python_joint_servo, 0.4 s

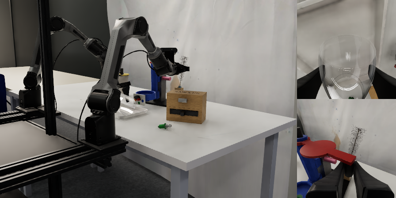R joints 6 115 -66 -29 -41 19, 529 -102 197, 85 51 -12, 52 -85 2, 17. L joints -37 108 -63 -28 36 -91, 294 30 47, 7 -37 -93, 97 -20 16, 84. Camera -523 -1103 349, 65 73 -20, 75 -66 0
right.servo_j([0.113, 2.012, -1.156, -0.498, -0.717, 0.340])
right.gripper.move(0.017)
left.servo_j([-0.654, 1.881, -1.106, -0.496, 0.636, -1.581])
left.gripper.move(0.084)

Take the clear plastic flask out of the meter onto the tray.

right.gripper.move(0.000)
left.servo_j([-0.654, 1.884, -1.104, -0.493, 0.636, -1.580])
left.gripper.move(0.100)
